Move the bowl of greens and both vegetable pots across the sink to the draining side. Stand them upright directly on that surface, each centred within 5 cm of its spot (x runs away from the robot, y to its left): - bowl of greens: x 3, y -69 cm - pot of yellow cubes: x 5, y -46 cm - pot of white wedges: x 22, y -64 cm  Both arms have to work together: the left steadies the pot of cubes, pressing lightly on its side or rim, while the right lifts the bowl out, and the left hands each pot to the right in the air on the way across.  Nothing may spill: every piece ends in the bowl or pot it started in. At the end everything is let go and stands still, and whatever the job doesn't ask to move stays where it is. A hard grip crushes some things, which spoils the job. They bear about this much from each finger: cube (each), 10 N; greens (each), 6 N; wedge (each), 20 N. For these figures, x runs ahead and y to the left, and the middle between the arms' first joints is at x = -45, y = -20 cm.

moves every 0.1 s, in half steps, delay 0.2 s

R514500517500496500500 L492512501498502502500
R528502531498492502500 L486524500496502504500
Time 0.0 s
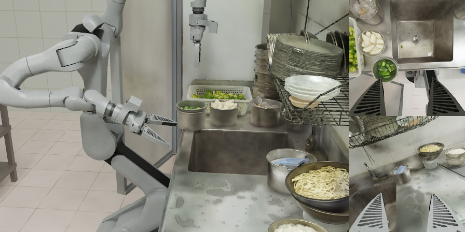C520 R501656625592536488477530407119e337616643 L531616753499600499486498401118e462516727

R555502560498484502500 L474542501495506509491
R575498582496478502500 L466558500493508513491
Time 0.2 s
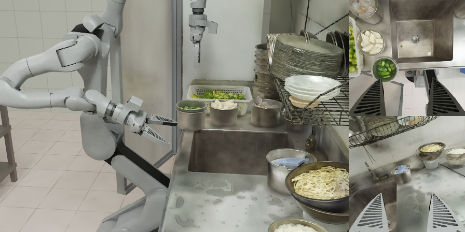C520 R502657627592537490478529407119e338618642 L530617753499600498486498401118e462516727

R589494595496474502489 L454574503490508517484
R595494598494472503490e646618434 L448584504488508519489
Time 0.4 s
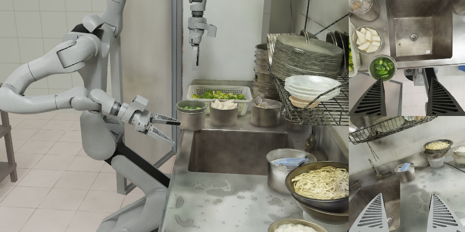C520 R507658633592539495483528406119e344626638 L528621752495600496484495401111e463516728

R599492598494472503484e665606442 L444590502488510519484
R601490593492472501490 L443590498488510519490e540522518
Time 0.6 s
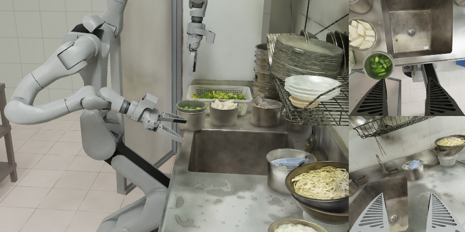C520 R515659643591541503491528404111e356638633 L523629753489599493482491402101e465516731

R601486591492472501483 L444590500488510519484e546530515
R601488591494472501489 L444590502488510519489
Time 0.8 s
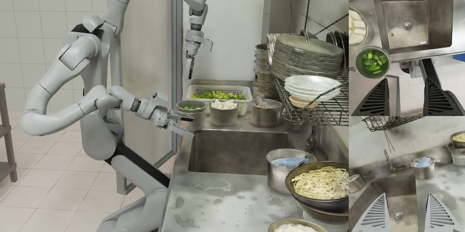C520 R524660654590543511500526403100e372648627 L518637753483598489479485403090e469518733

R601486591494472501483 L442590504488510519483
R599488592494474501490 L442590502486510522489
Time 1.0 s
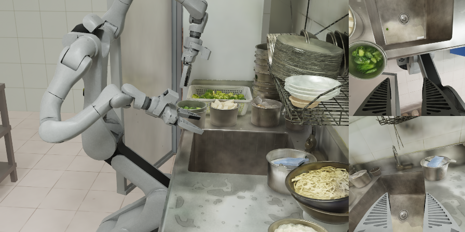C520 R531660661588544517507525403092e384653626 L514644753478597487477481404082e472520734

R591488599494474501484 L444592504488510517484e551554506
R584490605496472502490 L447592512491508511490e544554495
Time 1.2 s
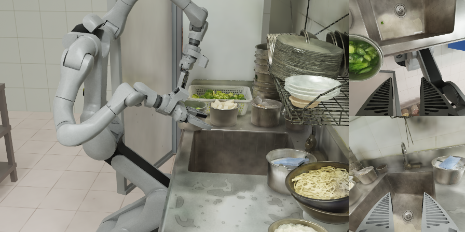C520 R542661674584546527519523404077e404657626 L507654754469594483475475406068e478524737

R565490616496470504483e633476501 L453586529500508502484
R550490623494470505489e623468501 L460578539504506496489
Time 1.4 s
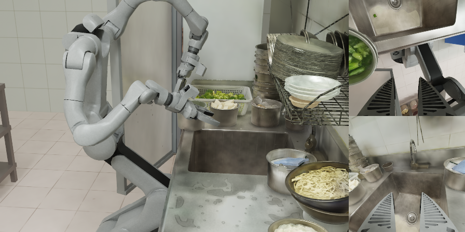C520 R550661684581548534527521406066e418657627 L502663754464591481473470408057e483529738

R533494619494472503483 L473564547507502489483
R517494621494472503490 L481552550510500483489
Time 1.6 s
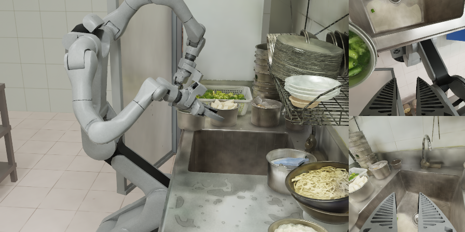C520 R554661694576550541535522409058e428656628 L499670757463591482471470409050e485532738

R492496626494472503484 L492540555513498476484
R480496625496472502489e563472523 L498532559515498472490e480474502
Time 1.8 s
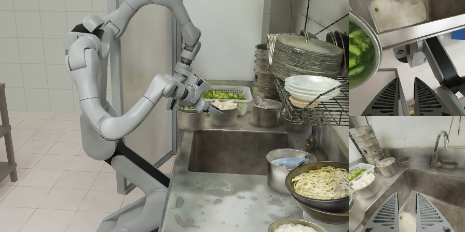C520 R557662709569553549546520413043e440652630 L496678763468594486469475408035e485532739

R465500625496474502494e555474520 L505524562517496468484e478472502
R463496619496476502500 L509518563518496466489
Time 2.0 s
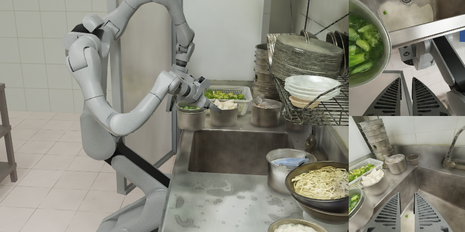C520 R555663722563555554554519418032e446650634 L495682769476597491467483407025e484530740

R459498621496476504500 L513514563518496466483
R456502626496476504500 L513512563518494464489
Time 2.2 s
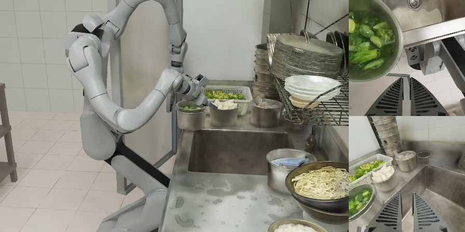C520 R551664735557557559561519423029e451648636 L495685776487599497467493406014e482527740

R463506621498478502500e541472542 L513510561518494466500
R476510609498482502500e538470538 L510510557519494468500
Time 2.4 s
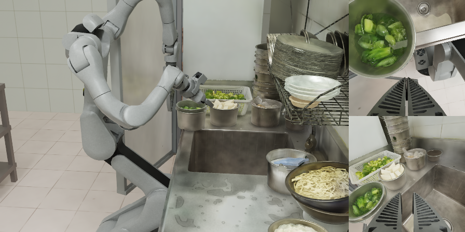C520 R546665747551559563567519428029e455646641 L497686783500600504468504405001e481525742

R496512595500490500500 L507510544513496474500e521516530
R500514593500492500500 L499510530510498481500e525522529
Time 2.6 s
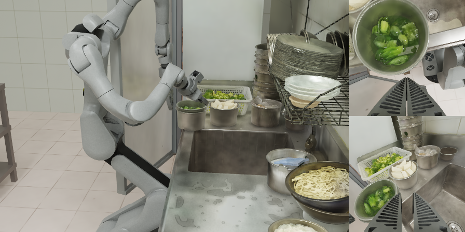C520 R542667759545560566572519433029e458643646 L499687790512599511471514405000e481525744

R500514576 L498506514505498489500
R505510562500496500500 L494504503
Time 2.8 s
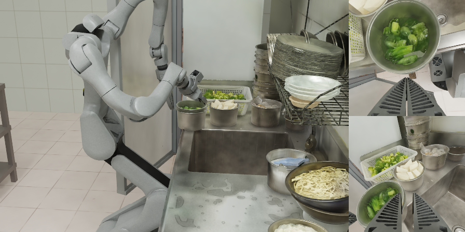C520 R541669768543561567574519435029e461641650 L500688794520597516473521406000e483527746

R504504534
R503498512
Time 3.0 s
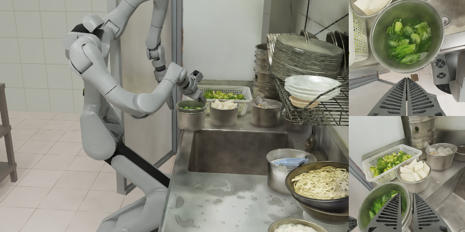C520 R541671775541561568575520437029e462639654 L500688795523596518475523406000e485528747

R504498502
hold
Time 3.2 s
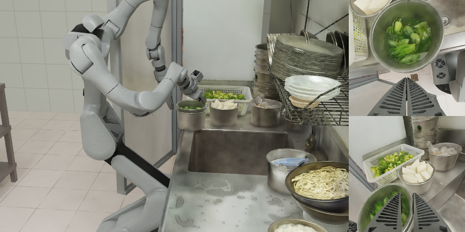C520 R541671777541561568575520437029e463638656 L499688795523596518475523406000e485528747

hold
hold
hold
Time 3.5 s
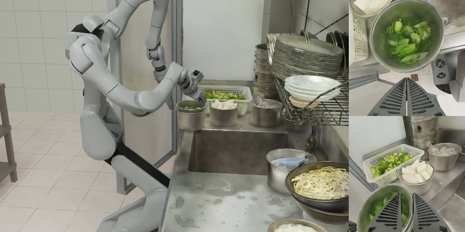C520 R542671777541561568575520437029e463638656 L499688795523596518475523406000e485528747

hold
R500510502 L510500497
R500520500 L519500494
R502532498 L525500493
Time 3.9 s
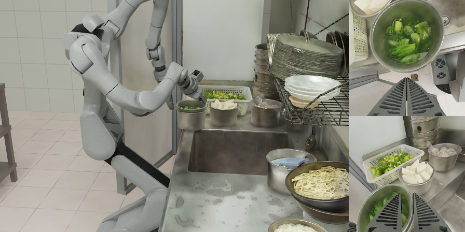C520 R542672778541561568575519437029e463638656 L500688795523596518475523406000e485528747

R502542498 L525500493
R502540498 L521500494
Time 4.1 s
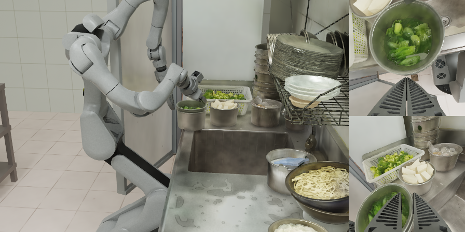C520 R542673778541560568576519438029e463639656 L501689795523596518474524406000e485528747

R502532498 L518498496
R500520498500500500471 L510498497
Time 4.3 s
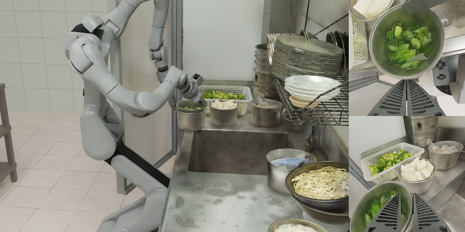C520 R542676778541560568576519438029e462639655 L503689795523596518475524406000e485528747

R498510498500500500471 L506498497
R498506498500500500489 L504500496
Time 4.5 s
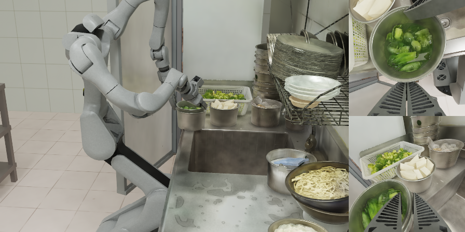C520 R543679778541560568576519437020e461640655 L505689794523596518474524406000e484528746

R498504498 L504500496
R498488498 L506500497
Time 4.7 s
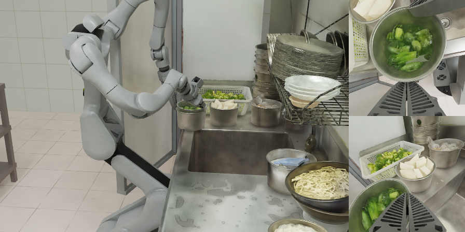C520 R543680778541560568576519438002e461640655 L505689794523596518474524406000e484528746

R500472498 L506498497
R502452500 L506498497
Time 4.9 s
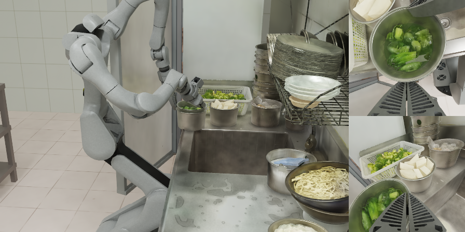C520 R543680778541560568576519438002e461640655 L505689794523596518474524406000e484528746

R502440502 L506500497
R500436502 L506500497
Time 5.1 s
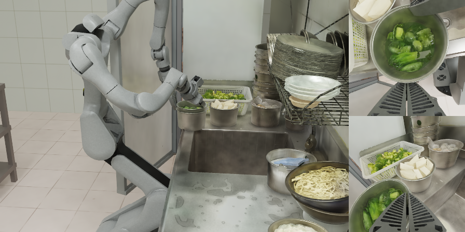C520 R542678777541561568576518437002e462640655 L505689794523596518475524406000e484528746

R502438502 L504500498
R511444491 L504500498
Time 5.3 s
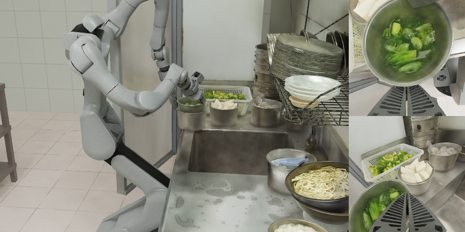C520 R543672777541561568576519437002e463638656 L506689794523596518475524406000e484528746

R520448480 L504500498
R525462469
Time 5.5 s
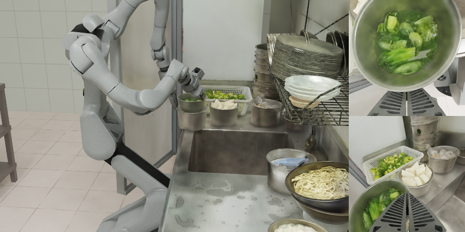C520 R543667777541561568576519437002e465636657 L506689794523596518475524406000e484528746

R527476467
R514488480
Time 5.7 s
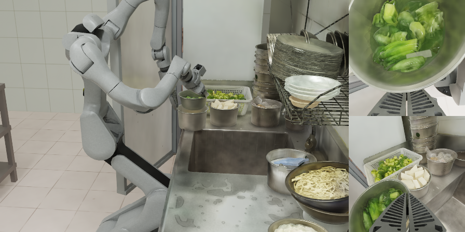C520 R545663775541561568576519438002e466635657 L506689794523596518475524406000e484528746

R505492493
R498494500
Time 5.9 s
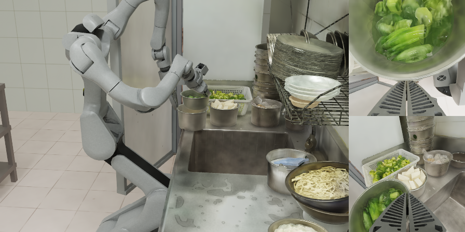C520 R548661772542561568576518437002e468634655 L506689794523596518475524406000e484528746

R498494502
R498494502
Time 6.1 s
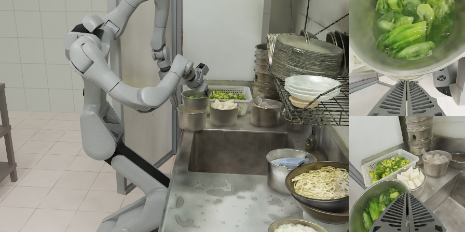C520 R548661771542561568576518437002e468634654 L506689794523596518475523406000e484528746

R498492502
R498494502
hold
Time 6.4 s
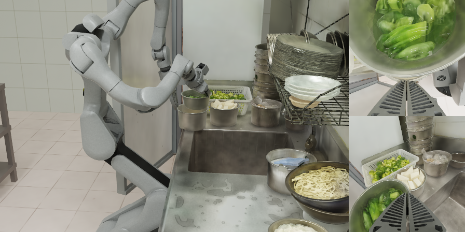C520 R548661771542561568576518437002e468634654 L506689794523596518475523406000e484528746

hold
hold
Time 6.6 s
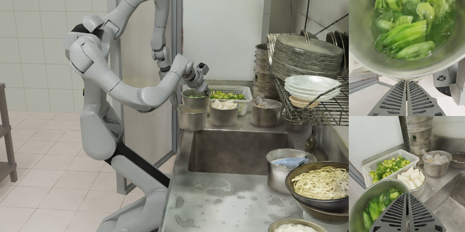C520 R548661771541561568576519437002e468633654 L506689794523596518475523406000e484528746

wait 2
R508500479500502500498 L488496503
R515498458500504500498 L477492507
R527502421500508500498 L473484509500508502514
R531506394500510502498 L477478507502514504506
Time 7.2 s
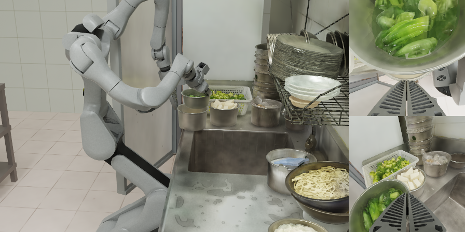C520 R549660769542560568575519437002e468634653 L505688794523596518475523406000e484527746

R526510368498514502498e486514409 L488470503503524508506
R515512360498516500498e477516400 L496464500503532510500
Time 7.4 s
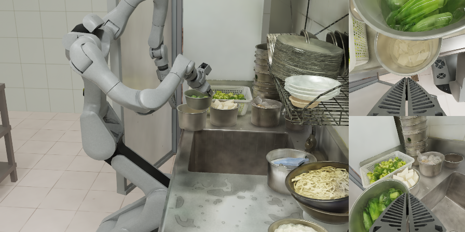C520 R552659761544560567574519435002e468635648 L502686795523596517471523407003e483526745

R516512349498520498498 L501464506507536507500
R510516350498522500498 L503466506507536507500e471472495
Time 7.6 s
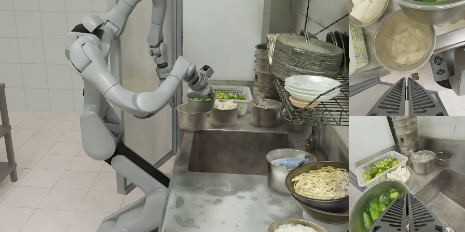C520 R553659749546560566571520432002e467636639 L501684794521597515462523410005e481525743

R500520353496520502498 L504476498505534510500e477474509
R496522354496520502498e445504401 L510484499505532508500
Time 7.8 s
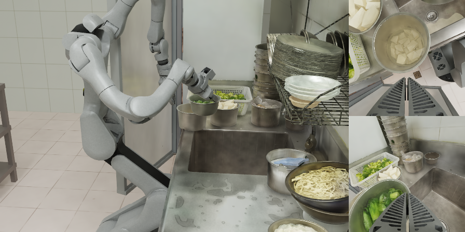C520 R555658734551559562566520427002e463638630 L501680794520597515450523417005e478523740

R496520354498520500498e438496396 L510494495505536508507
R501516347498522500498 L510500497505536510507
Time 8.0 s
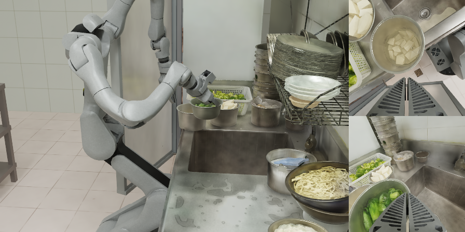C520 R555659720554560559561520423002e458639622 L502678794519597514439523424005e476521741

R496518352498520502498 L510504495505534510509e500494514
R492520358498518502498 L510504495505534510506e496488523
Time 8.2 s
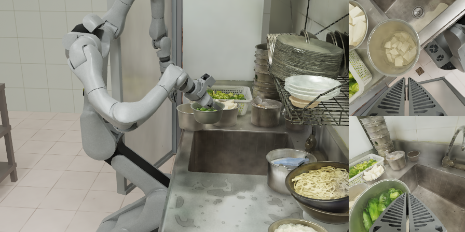C520 R556659705559560554555519419002e452638612 L503678793518597513429522433007e476521740

R493520360498518502498 L511500495505534508507
R493520360498520502498 L511500495505536508506
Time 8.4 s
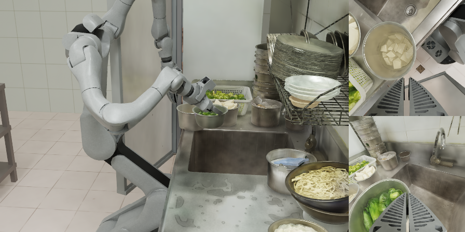C520 R556659691563560550550519415002e446637604 L504678793516598513421520442011e476521740

R491520360498520502498 L507504493505536510508
R489520362498518504498 L507506489503534510506e501498512
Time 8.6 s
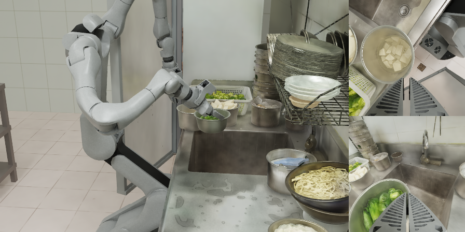C520 R556659677566560546544519412002e439635597 L505678792515598513414519453014e476521741

R489522362498518504498 L509504489503536510507e500494518
R491522360498518504498 L510502495505534510506
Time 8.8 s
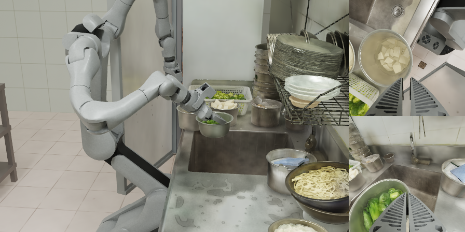C520 R556659663569559541538519409002e431632592 L506678791513598513408517465018e476521740

R487528361498520504498 L509502493505534510508
R489528360498520502498e436486485 L508504495505534511506
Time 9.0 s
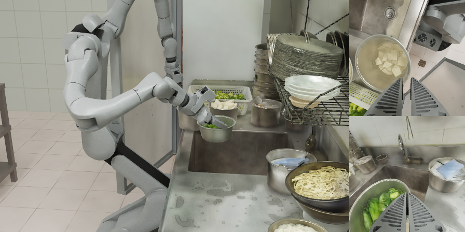C520 R556659653571559538534519408002e426629588 L507678791512599513405515474020e476521741

R481534361498520502498e437496493 L505504491503532510506e503500508
R471538364500520504498 L505506491503528508505e501496512
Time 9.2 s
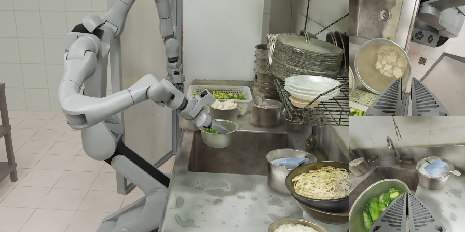C520 R556659635574559532526519405002e419626584 L508678790510599514401511489024e477521740

R459544368501518506498 L502502498502514504500
R455544370498518504498
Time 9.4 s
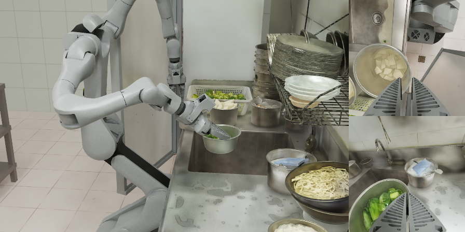C520 R555660621576559527519519404002e413625584 L509679789508599514400508500026e477522740

R444550373498518504498 L496502502
R436552376501518506498 L496502502
